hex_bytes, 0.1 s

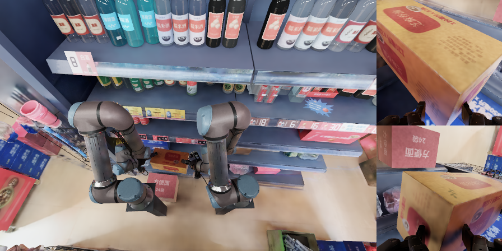R -48 1196 459, -61 66 44, -75 -66 -5, 55. L -295 1192 516, 59 57 58, -70 71 1, 54. Camera 729, -2 83 55, 100 2 0

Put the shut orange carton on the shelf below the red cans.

7D87EB7D28008008006297FC7CD81580280D808629
